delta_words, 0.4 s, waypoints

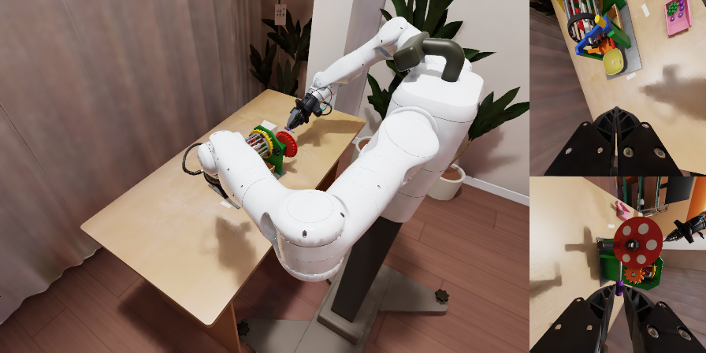R 94 718 1049, -64 48 -60, -37 -88 -31, 10. L -159 649 657, -25 83 50, 42 55 -72, 0. Camera 856, 0 69 72, 100 0 0

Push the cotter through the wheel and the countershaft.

R left 32 up 3 near 24 tipnear 2 ccw 3 tipleft 5 close 10
